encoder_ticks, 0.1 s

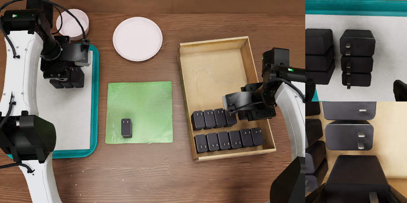R joints -7 109 85 -65 -1 -105, 359 -300 107, 2 -1 -100, 99 13 1, 56. L joints 3 140 142 -89 0 92, 481 277 141, 5 1 -100, -100 -4 -5, 82. Camera 149 2 877, 28 0 -96, 1 -100 1
1971,3294,3016,1310,2042,857,56,2087,3643,3662,1031,2046,3093,82

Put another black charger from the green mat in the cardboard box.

1986,3319,2946,1387,2039,861,40,2087,3643,3662,1031,2046,3093,83
